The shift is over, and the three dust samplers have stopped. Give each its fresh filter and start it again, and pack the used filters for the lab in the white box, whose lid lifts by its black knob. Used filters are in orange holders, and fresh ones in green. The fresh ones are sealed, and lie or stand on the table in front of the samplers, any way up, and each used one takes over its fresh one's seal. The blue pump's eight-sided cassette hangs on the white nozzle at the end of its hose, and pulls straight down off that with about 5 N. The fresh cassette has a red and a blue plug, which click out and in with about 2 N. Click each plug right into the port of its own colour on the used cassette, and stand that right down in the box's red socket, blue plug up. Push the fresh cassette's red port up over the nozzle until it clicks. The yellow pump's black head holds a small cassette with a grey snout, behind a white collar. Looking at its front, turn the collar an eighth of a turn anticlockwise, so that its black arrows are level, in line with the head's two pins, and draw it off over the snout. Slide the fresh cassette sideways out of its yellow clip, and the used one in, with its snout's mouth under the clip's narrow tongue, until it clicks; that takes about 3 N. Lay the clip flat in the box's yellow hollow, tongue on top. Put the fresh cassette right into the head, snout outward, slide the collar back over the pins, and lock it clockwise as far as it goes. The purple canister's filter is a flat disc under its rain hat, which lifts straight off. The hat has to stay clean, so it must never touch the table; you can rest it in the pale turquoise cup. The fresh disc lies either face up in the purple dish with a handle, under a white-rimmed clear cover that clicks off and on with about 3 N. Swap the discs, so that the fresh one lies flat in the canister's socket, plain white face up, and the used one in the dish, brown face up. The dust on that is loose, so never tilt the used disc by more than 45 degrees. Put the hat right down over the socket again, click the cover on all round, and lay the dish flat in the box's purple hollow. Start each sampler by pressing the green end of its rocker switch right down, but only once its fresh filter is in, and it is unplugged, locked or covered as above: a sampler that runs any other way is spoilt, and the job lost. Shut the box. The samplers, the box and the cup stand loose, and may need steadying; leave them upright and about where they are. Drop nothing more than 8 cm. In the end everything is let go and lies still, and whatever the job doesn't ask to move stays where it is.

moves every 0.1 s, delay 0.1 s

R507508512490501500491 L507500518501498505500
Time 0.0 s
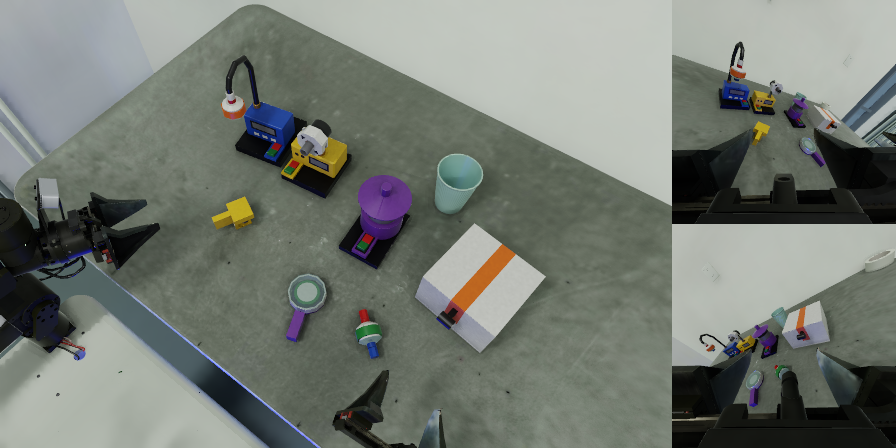C561 R523668279535522591574553459089 L428667347587517546549456425089

R514516524480502499491 L514500535501496511500
R523520536471503497482 L520496554504494516490
R529521542466504495486 L523492564506493518490
R531524545464504495479 L524493568507493519489
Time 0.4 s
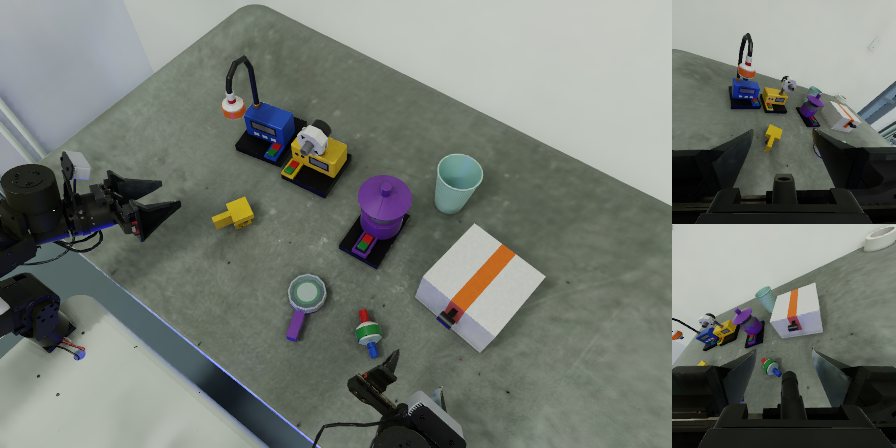C561 R528676290535550579573539443072 L434669361580533550559463428082

R530526543463504496485 L524495568506493520493
R524525534467503497484 L524498567505492521491
R519522525472502497491 L523500566504492522494
R511513510483502498495 L518502555502493519493
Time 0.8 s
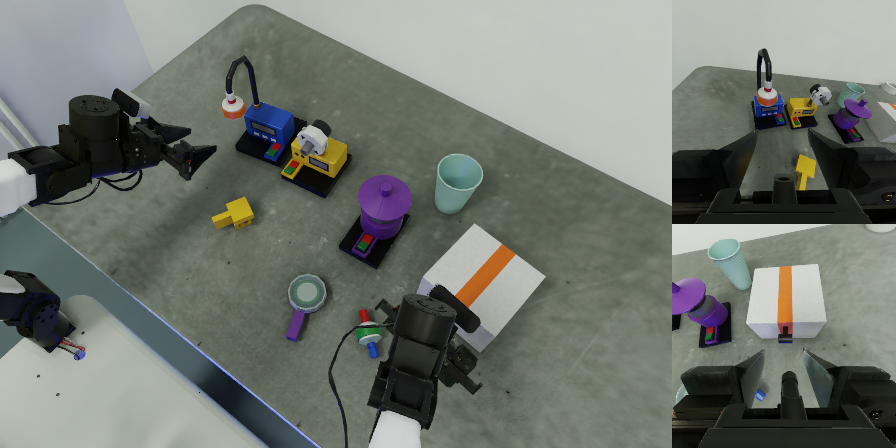C561 R539685306539578548571508430050 L444668387564549559573485433070

R504506500493501499500 L514503545501495516495
R502502497 L507504524500497510500
L501505508500499505500
L500503501
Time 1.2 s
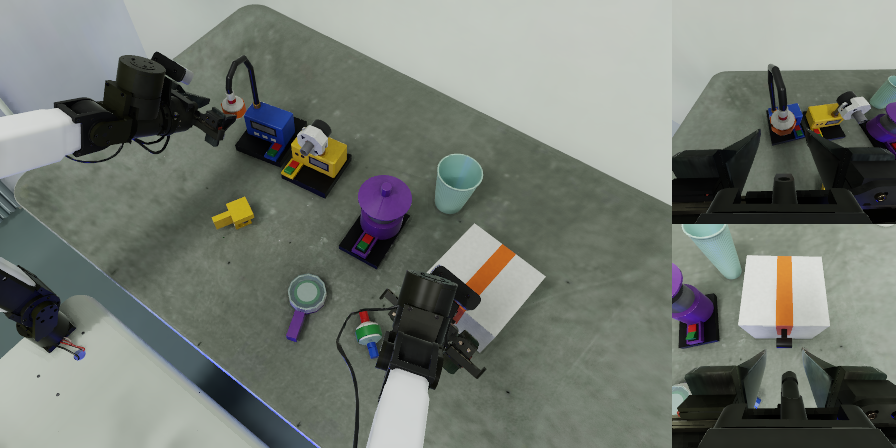C561 R540687308540582540571501429047 L449668402552557564578499437064

L501502501
L501502501
L501502501
hold
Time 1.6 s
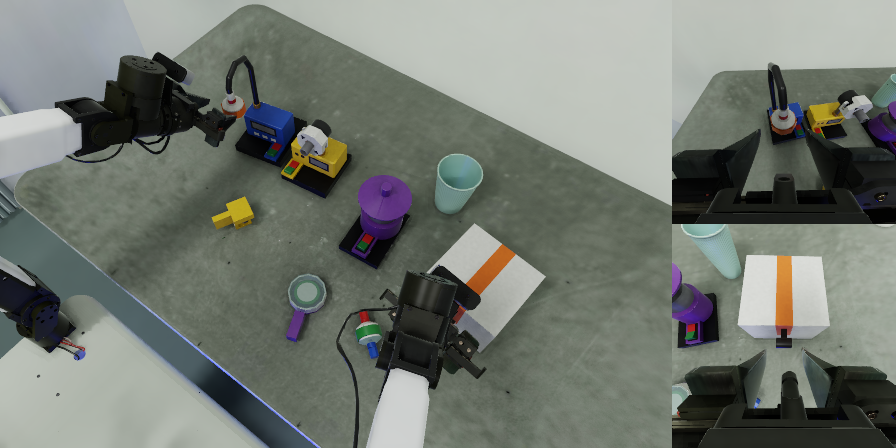C561 R540687307540582540571500429047 L449668402551558564578500437064

hold
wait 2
R505507506 L505504508
R509515511500501499500 L511509515
R510518512 L512511517
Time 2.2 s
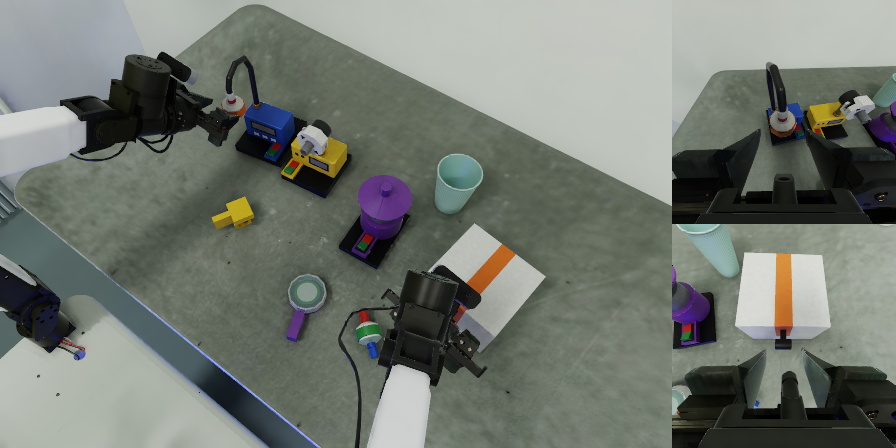C561 R541690308540583539570499429047 L451670403551559563578500437064

R510516511 L510508515
R506509507 L506503509
R502503503 L502499504
R499500501501499500468 L500498502501499499467
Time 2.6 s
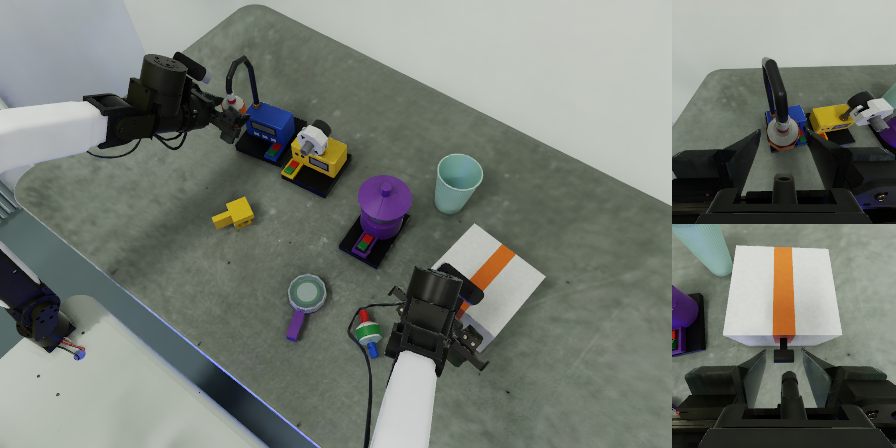C561 R544695311541582539570499428047 L454673407551559563578500437064

R499501501501499500468 L500498502501499499467
R499501501501499500481 L500499501501500500480
R500500500501500500490 L500499501501500500487
R500500500500500500490 L500499501501500500487
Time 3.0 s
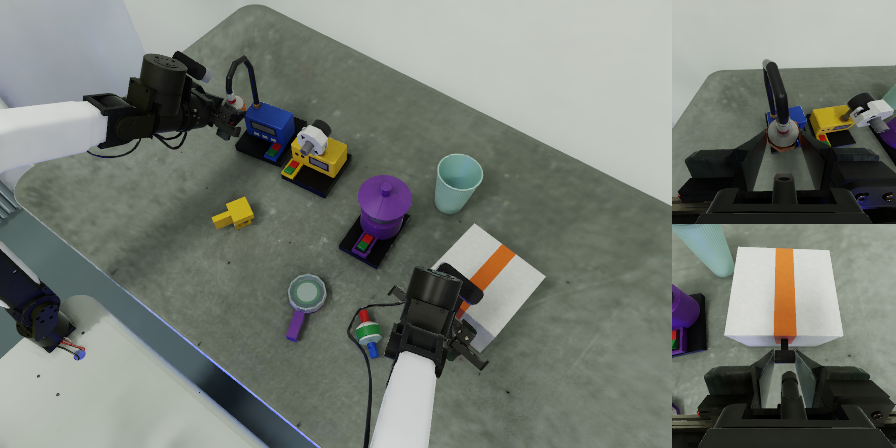C561 R544695312541582539570499429026 L454673408551559563578500437045

R500501500500500500490 L500499501500500500487
R502490503501500499490 L500503501
R505479505503500498490 L500507501
R509468509504500497490 L500511501
R512462512505500496490 L500514500
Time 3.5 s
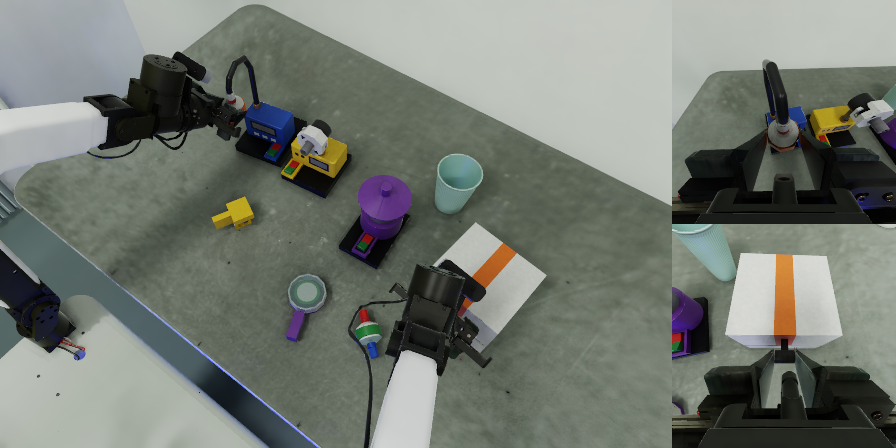C561 R545691312542581540570499429026 L454673408551558564578501437045

R517459517506500495490 L500522500
R521457521507500493490 L499530500
R525460525507500493490 L499522499
R526465526506500494490 L500504501
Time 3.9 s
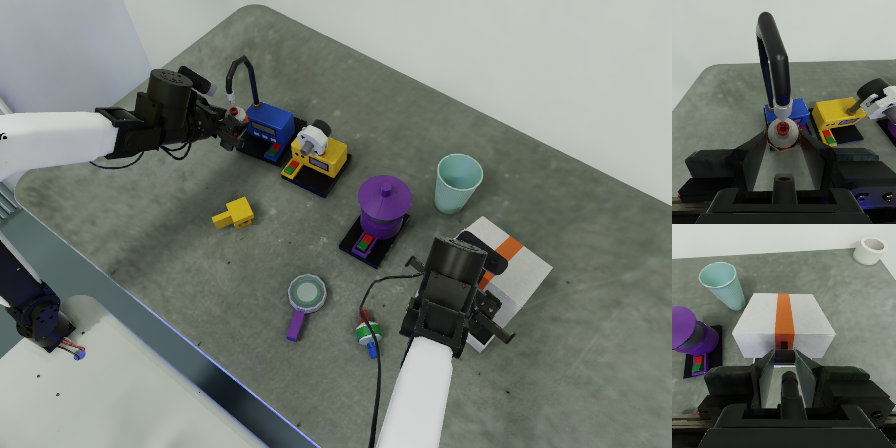C561 R553674320548574547571499429026 L454682408550559563578501437045

R528472528506500494490 L500498501
R529477529506500494490
R531481532506500494490
R532485533505500495490
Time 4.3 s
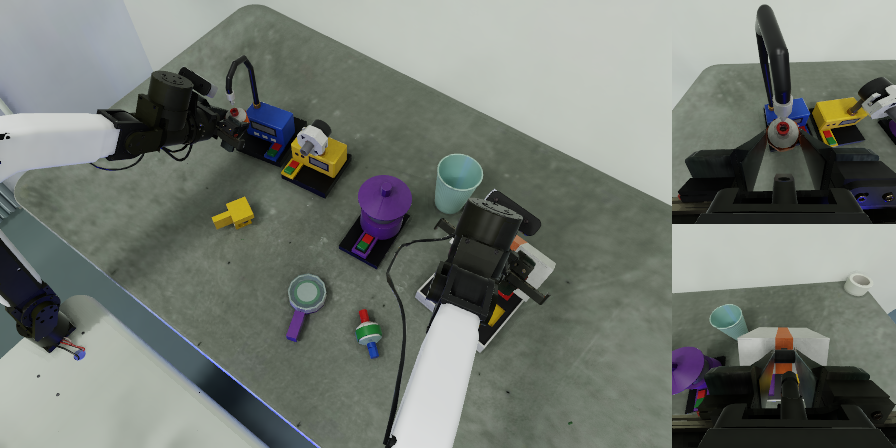C561 R563665330553567552571499429026 L454681408551558564578501437045

R533491533505500495490
R533495533505500494490
R531500531505500495490
R529504529505500495490
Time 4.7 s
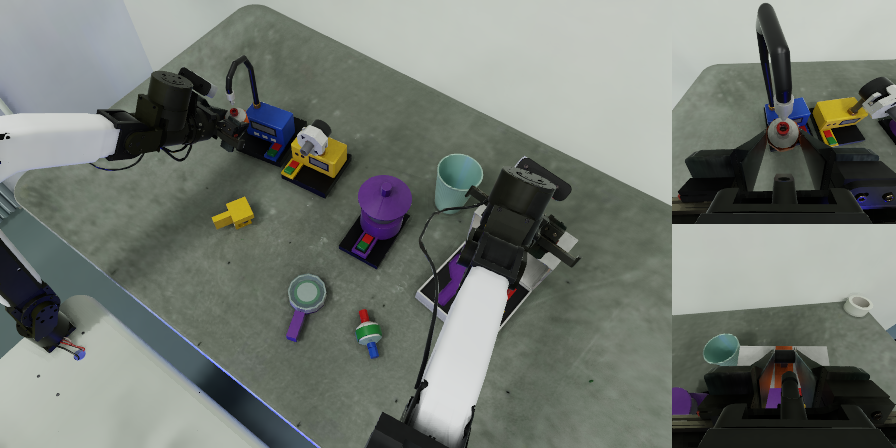C561 R576662343557559557571499429026 L454681408550558564578501437045

R525507525505500495490
R523508523504500496490
R518508518503500497490
R515508515503500497490
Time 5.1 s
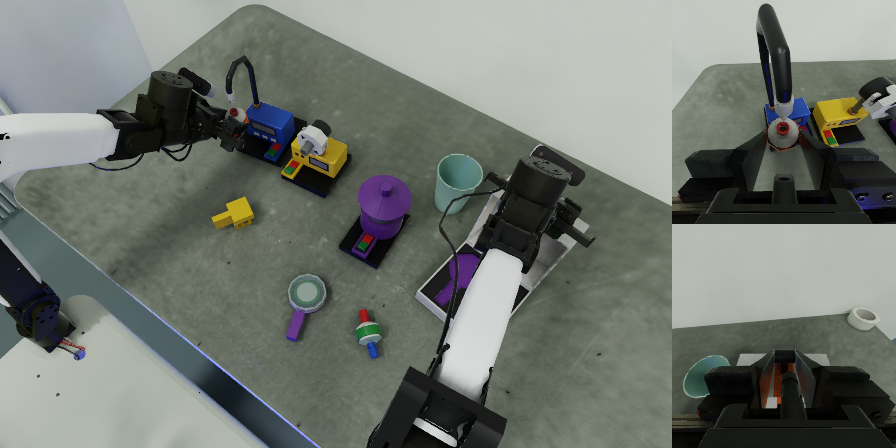C561 R585664353561552560571499429026 L454681408550558564578501437045

R514508513502500498490
R514509513502500498490
R508506508
R504502504
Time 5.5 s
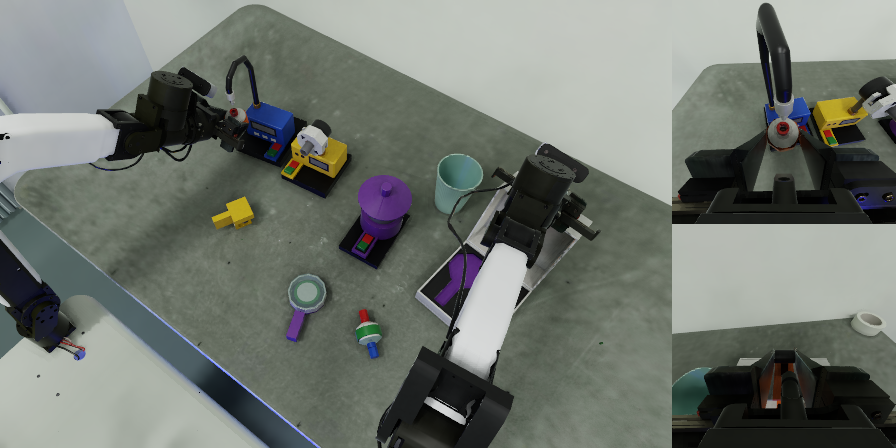C561 R590668357562549561571499429026 L454681408550559563578501437044

R502500501500500500523
R501500501500500500523
R501501501500500500516
R500502501
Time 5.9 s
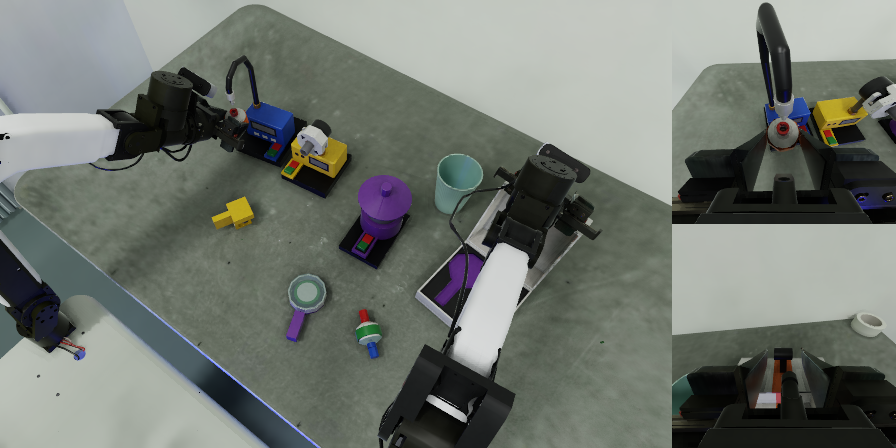C561 R591668358562548561570499429046 L454681408550559563578501437044

R500501502
hold
hold
R493497493
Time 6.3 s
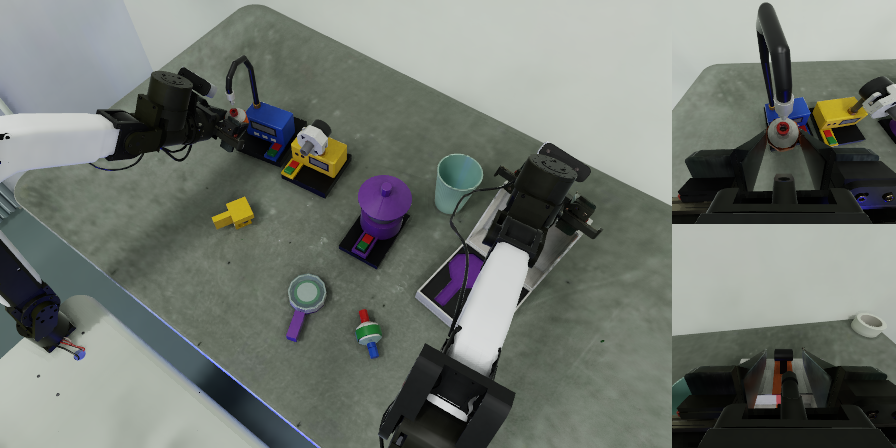C561 R591667358563548561570499429048 L454681408550559563578501437044

R486492487
R484485484
R484481485
R491488491
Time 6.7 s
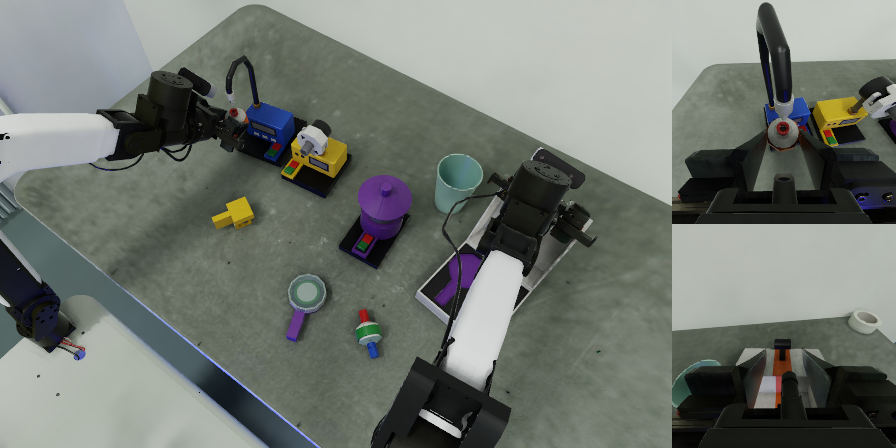C561 R586665353562549561571499429048 L454681408550559563578501437044

R497495497
R499499499
R499498499
R500497499
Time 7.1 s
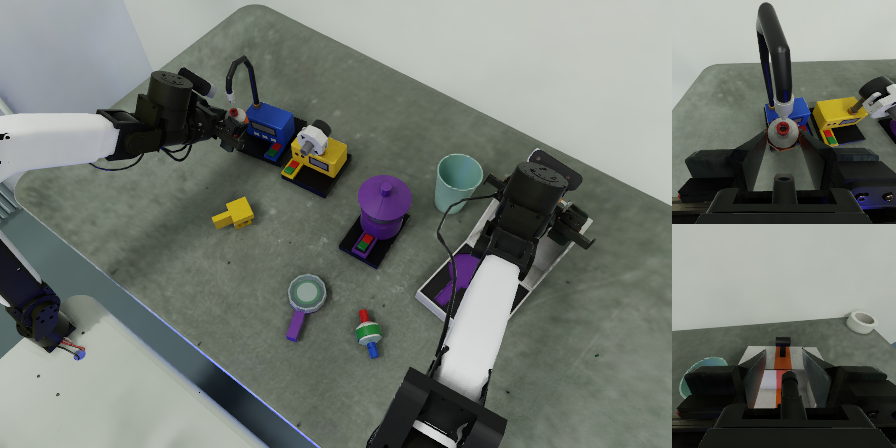C561 R585664352562549561571499429048 L454681408550559563578501437044

R500497499
R500497499
R500497500
hold
hold
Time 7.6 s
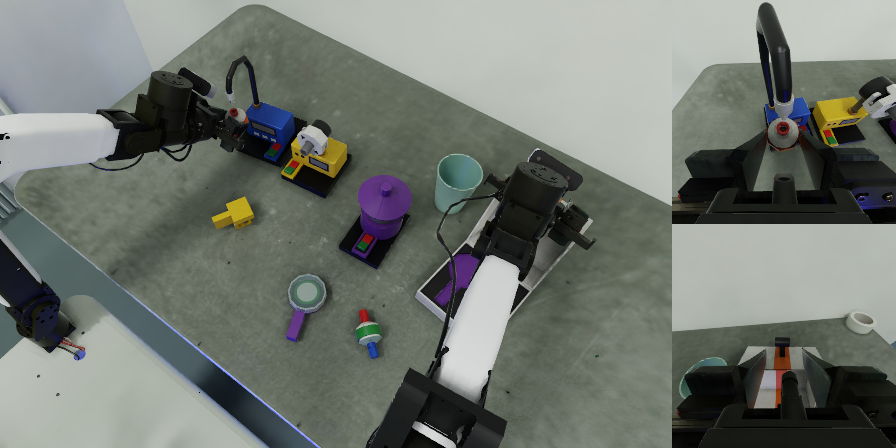C561 R585664352562549561570499429048 L454681408550559563578501437044

hold
L510506485500497500490
L519512469499494500490
L529517453497491500490
L532518448497488500490
L531520446497486500490
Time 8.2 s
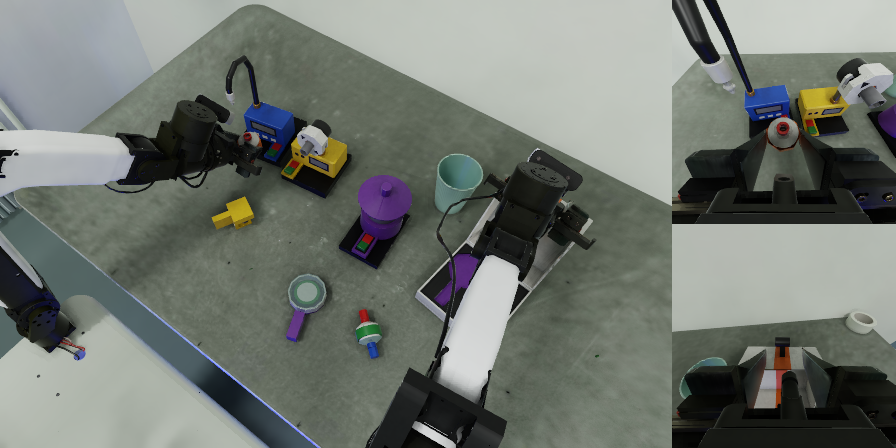C561 R585664352562549561570499429048 L462686394545561565582502442044

L529524445496486501490
L529524445497485501490
L530521446497485500490
L522521458498487500490
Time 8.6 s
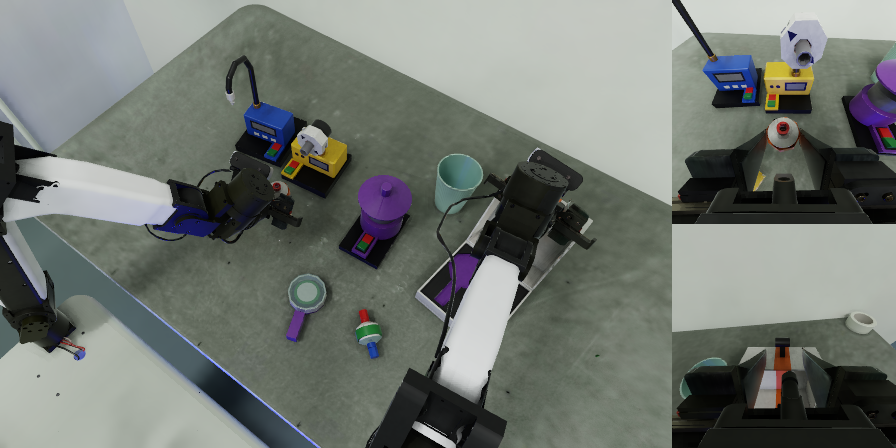C561 R585663352562548561570499429048 L475695371534564568589502454044

L513522471499490500490
L503521489500493500490
L500518498501496500490
L499509502501497500490
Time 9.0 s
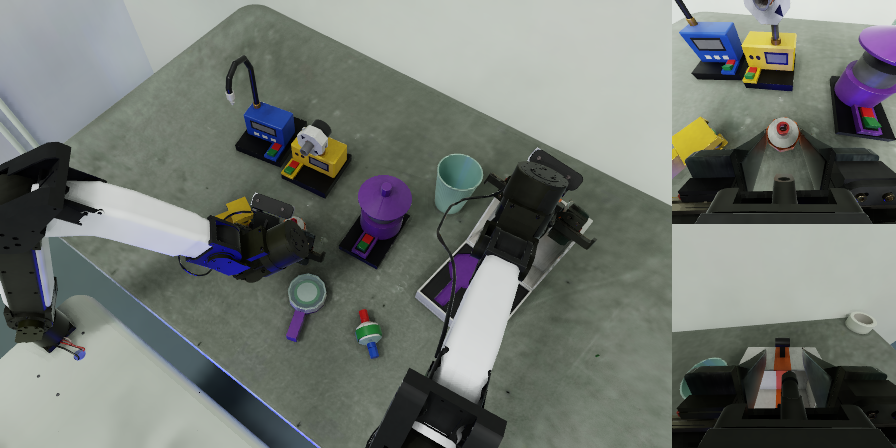C561 R585663352563548561570499429048 L481704360528566570592501462044

L498504502
L498501502501499500518
L498501501501499501518
L498501501501499501513
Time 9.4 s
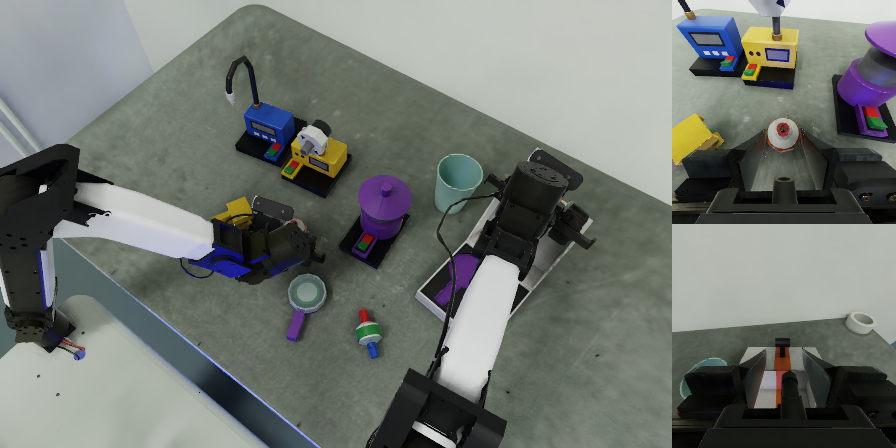C561 R585663352563548561570499429048 L481705360528566570593501463054

L498501501
hold
hold
hold
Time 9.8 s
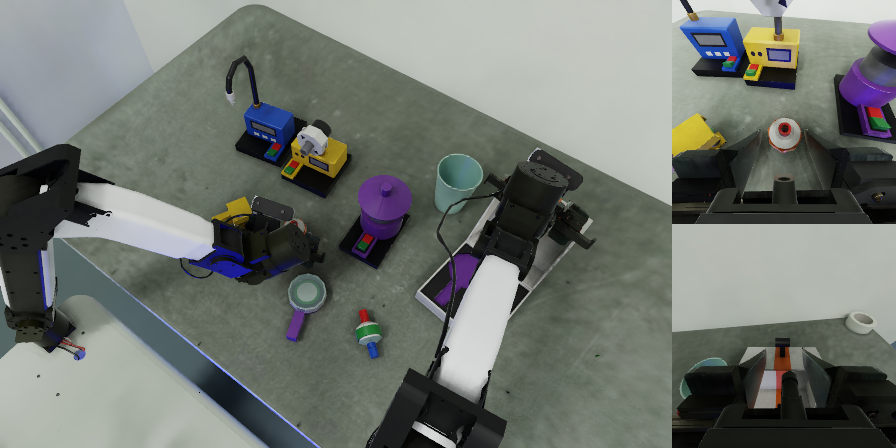C561 R585663352562548561570499429048 L480705361527566571593502463061

L497488492
L493476483
L502474468490497499500
L512480459480493498500
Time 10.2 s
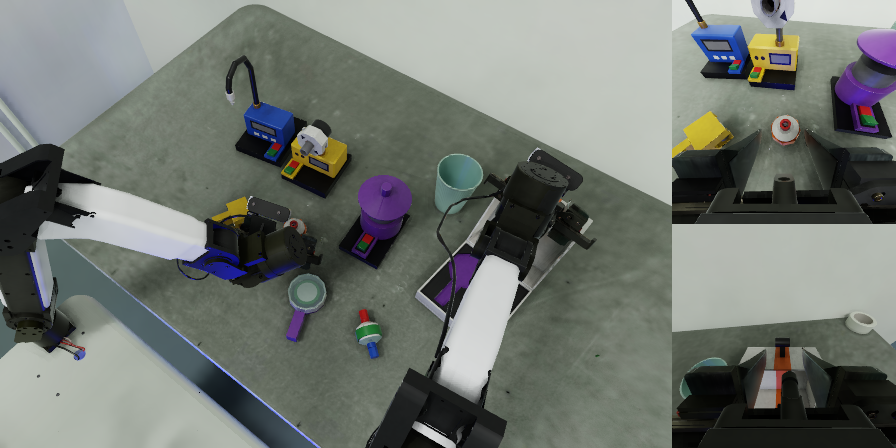C561 R585663352562548561570499429048 L480700357526566570593501464061

L520493447468489498500
L524501440460487499500
L528506437455486499500
L531507438454485499500
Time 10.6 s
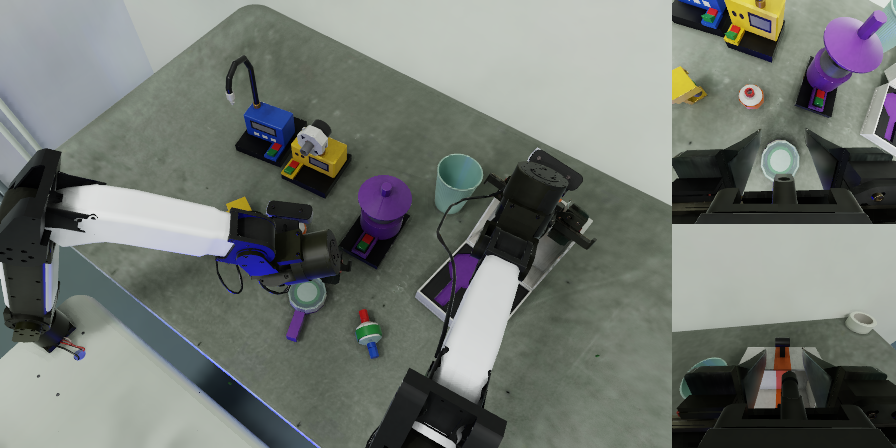C561 R585663352562548561570499429048 L493694335523590536597482483061

L533510442456486499500
L534511446458487499500
L528509458465489499500
L523507468472491500500
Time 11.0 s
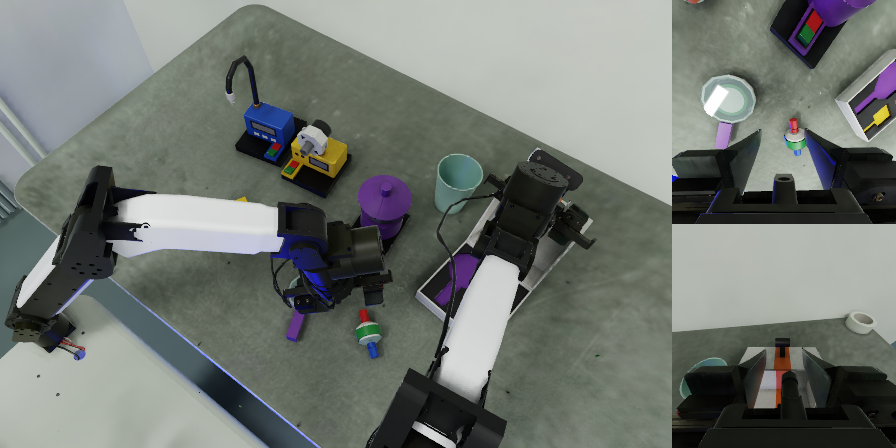C561 R585663352562548561570499429048 L507698315524597490597477511061

L512503482484495500500
L502502491493498501500
L499501497
hold
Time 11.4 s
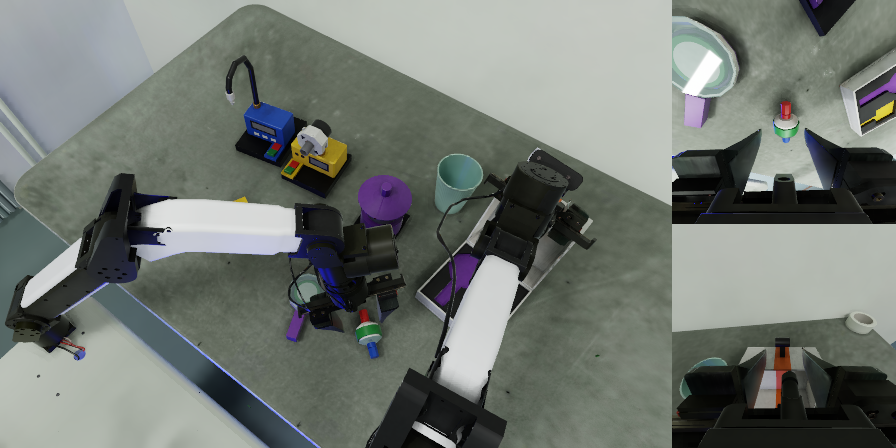C561 R585663352562548561570499429048 L510699311524595479596480518061

hold
hold
L504509497
L509518496
L510521496500499500500
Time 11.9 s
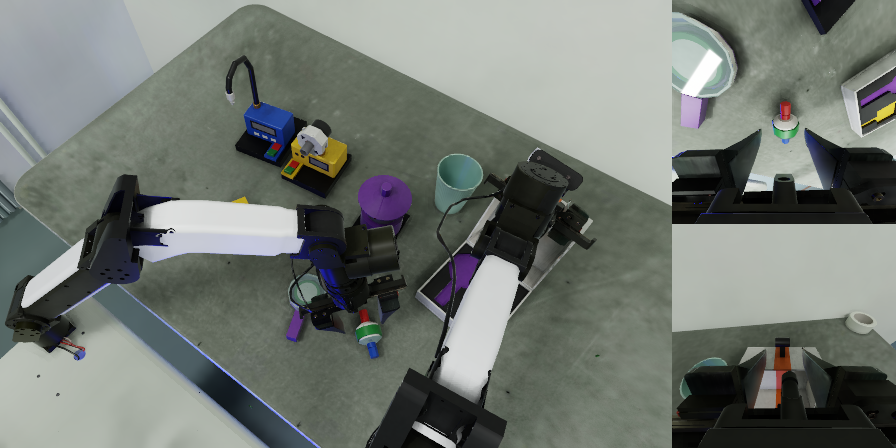C561 R585663352562548561570499429048 L511701311524595479596480519061

L508519495
L506510496
L502505499
L500502501500500500469
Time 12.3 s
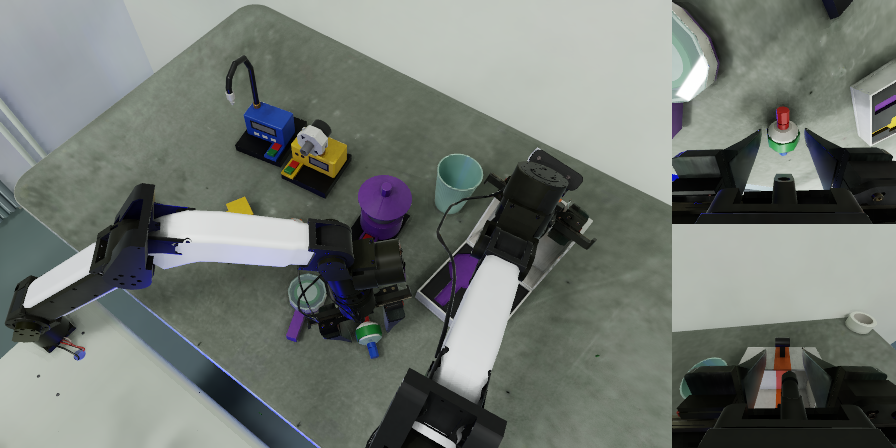C561 R585663352562548561570499429048 L514707309524595478596480520061

L500502501500500500469
L500501500500500500482
L500501500500500500487
L500501500500500500487
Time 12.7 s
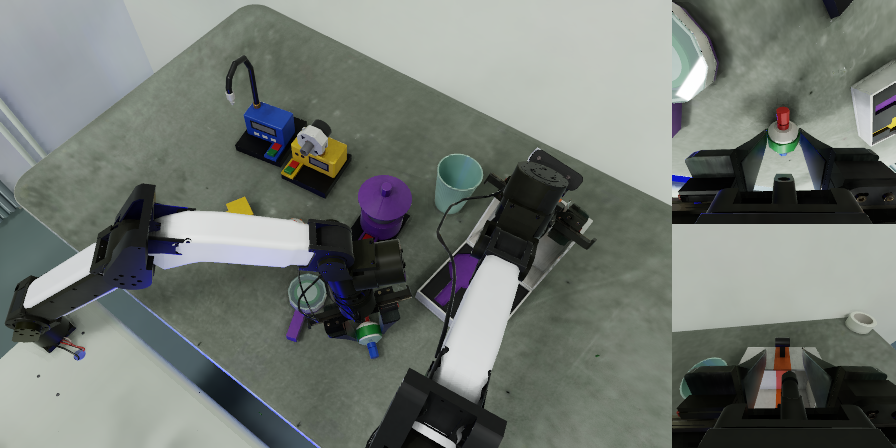C561 R585663352562548561570499429048 L514707309524595478596480520044

L500501500500500500487
R481499497500492500500 L499486500
R463498495499485500500 L499470500
R443495496499476500500 L491468510513508494490
R433495495499471499500 L481474519525516489490
R429496493499468499496 L477478528536523483490
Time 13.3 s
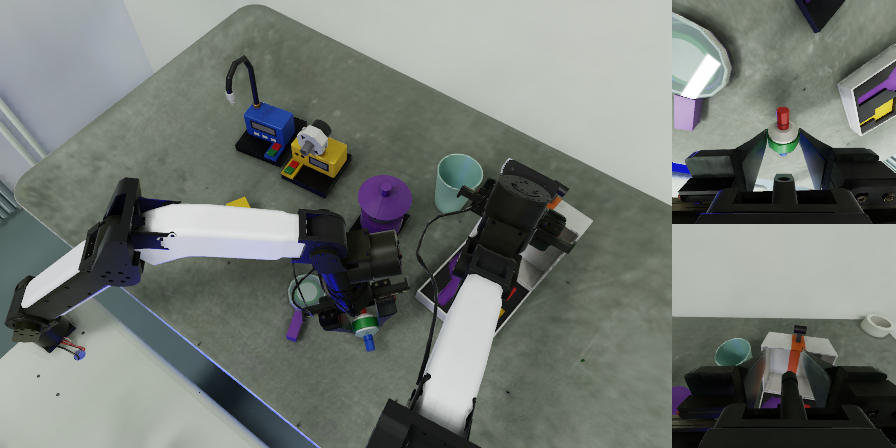C561 R570662349549550572583499444048 L510699311526595485596476513044

R429497492499468499500 L479476532541528479490
R428499491499468499495 L480474535544529477490
R427502491498468499500 L482471535545530476490
R427505490498468499500 L483469534545530476490
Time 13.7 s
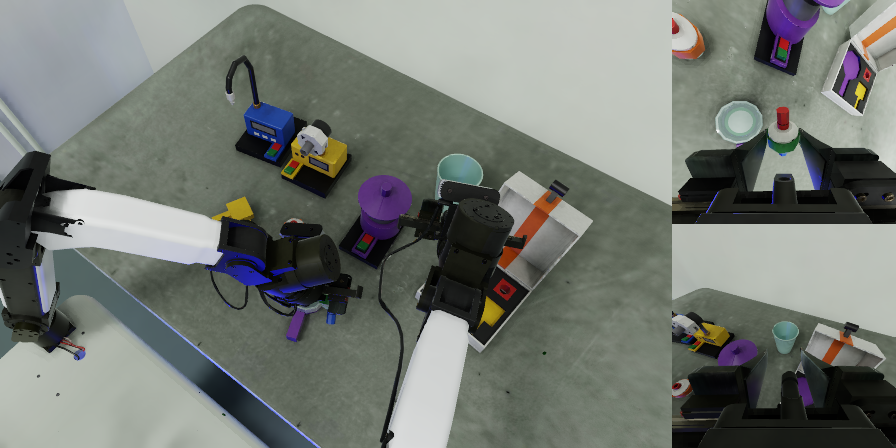C561 R542660345517550585598499481043 L498694322548586518584461463044

R427507488498468500500 L483467533546530476490
R427508487498468500495 L483465534546530476490
R426509487498468500495 L482463533546530475490
R427510487498468499495 L486464525540526478490
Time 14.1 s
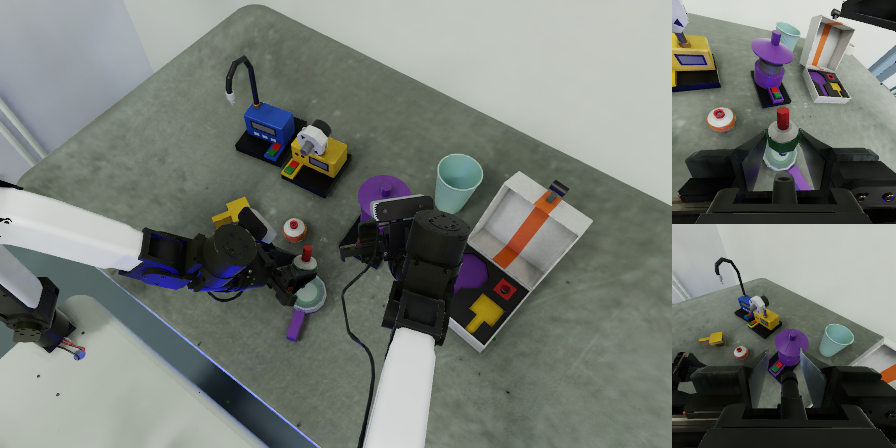C561 R515661342483552584598499521040 L487688335577555532551476418044

R428511486498468500500 L489466517534523480490
R439510486498473500500 L497473507521515487490
R449510488498477500500 L502479500510507492490
R472507493499487500500 L504486497503503495490
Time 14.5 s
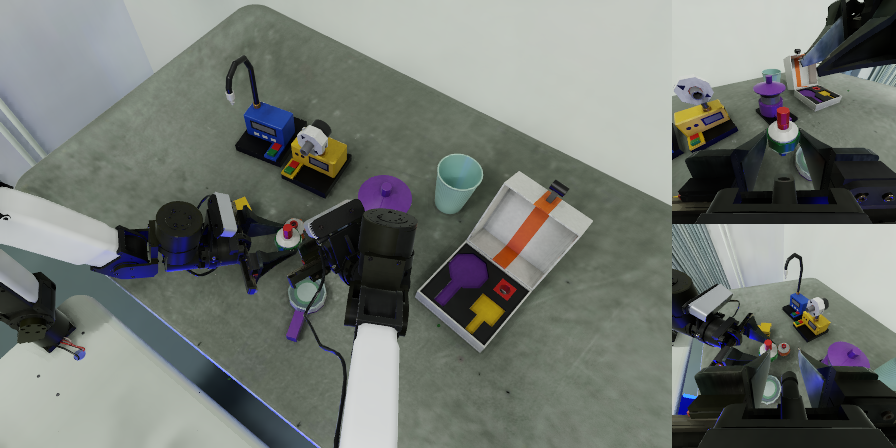C561 R489664337454553571584500555036 L482681342591531527529500404044

R489504497500494500500 L503490498501502497490
R498502499 L502491498501502497490
R498502499 L502491498501502497490
R498502499 L502492499
